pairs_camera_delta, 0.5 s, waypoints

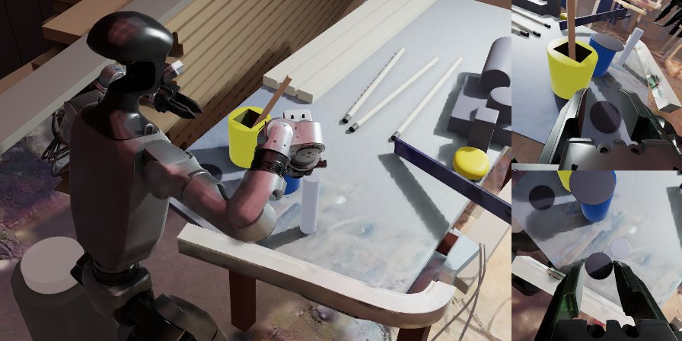R 78 -1 1170, -4 29 96, 100 -4 5, 32. L -141 -134 1416, 87 48 -11, -31 37 -88, 38. Camera 957, 0 -76 -65

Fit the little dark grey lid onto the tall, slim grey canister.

R: position x=+10 y=+1 z=-8 rotation rx=+0.0 ry=+2.9 rz=+1.7 grip=-4 | L: position x=+0 y=+0 z=+0 grip=-1
